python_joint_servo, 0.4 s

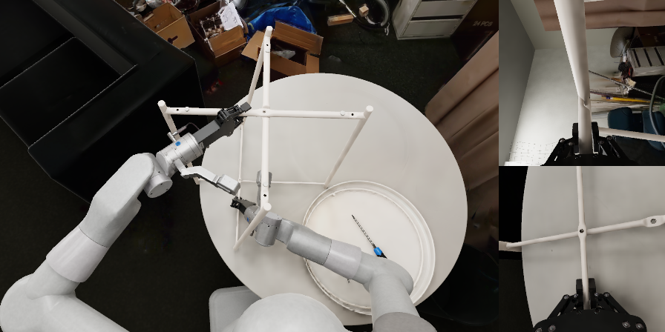R joints 32 18 -65 -94 97 3 -59, 461 51 31, 61 29 -74, -13 -88 -46, 7. L joints -83 52 77 -99 3 -15 -4, 533 15 486, 51 -86 6, 5 -4 -100, 16. Camera 128 49 1113, 39 -4 -92, -11 -99 0
right.servo_j([0.557, 0.312, -1.130, -1.638, 1.687, 0.054, -1.030])
right.gripper.move(0.007)
left.servo_j([-1.443, 0.916, 1.338, -1.728, 0.045, -0.260, -0.075])
left.gripper.move(0.016)

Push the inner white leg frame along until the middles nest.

right.servo_j([0.513, 0.366, -1.105, -1.669, 1.703, 0.029, -0.930])
right.gripper.move(0.000)
left.servo_j([-1.443, 0.917, 1.337, -1.729, 0.045, -0.258, -0.076])
left.gripper.move(0.000)
